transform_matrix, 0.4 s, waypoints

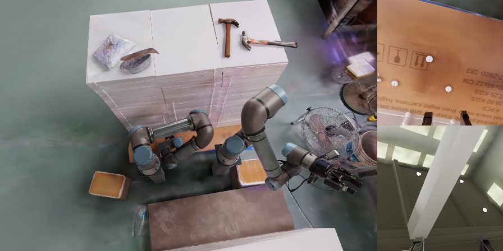R -333 -644 1205, -72 -50 47, 35 -86 -38, 62. L 285 103 262, 39 14 -91, -25 97 4, 33. Camera -340 44 2097, 38 -5 -92, -12 -99 0
right matrix: -0.596 0.347 -0.724 -0.333 0.114 -0.856 -0.504 -0.644 -0.795 -0.383 0.470 1.205; gripper: 0.062
left matrix: -0.883 -0.253 0.394 0.285 -0.216 0.967 0.137 0.103 -0.416 0.036 -0.909 0.262; gripper: 0.033

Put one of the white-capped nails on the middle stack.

right matrix: -0.594 0.347 -0.726 -0.332 0.116 -0.856 -0.504 -0.644 -0.796 -0.384 0.468 1.205
left matrix: -0.801 -0.424 0.421 0.319 -0.373 0.905 0.203 0.124 -0.468 0.006 -0.884 0.162; gripper: 0.032
